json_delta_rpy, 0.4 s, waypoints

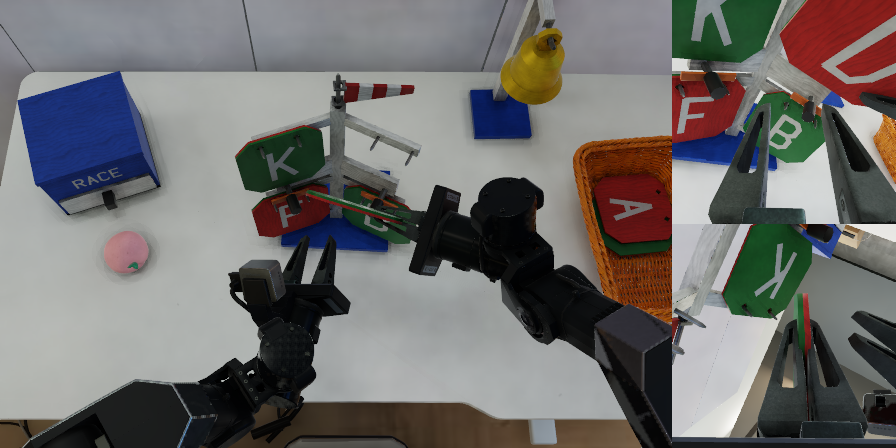R 363 -40 238, 46 80 -38, -86 30 -40, 6. L 325 45 227, 96 -24 -14, -15 -87 47, 34. Camera 39 25 1035, 36 0 -93, -1 -100 0

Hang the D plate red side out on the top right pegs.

{"right": {"position": {"x": 2.4, "y": -19.6, "z": -32.5}, "rotation": {"roll": 1.8, "pitch": 26.5, "yaw": -5.9}, "grip": 0.00}, "left": {"position": {"x": 1.1, "y": 10.3, "z": -9.0}, "rotation": {"roll": 3.0, "pitch": 1.6, "yaw": -1.0}, "grip": 0.37}}
